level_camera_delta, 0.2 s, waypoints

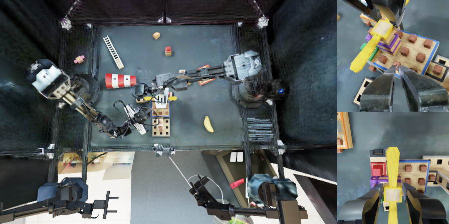R -21 903 242, 2 100 -1, 1 -1 -100, 30. L -85 913 182, 63 53 56, 55 21 -81, 0. Camera 1035, 1 98 19, 100 -1 0

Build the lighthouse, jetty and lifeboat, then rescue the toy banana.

R500502503499500500489 L500500500
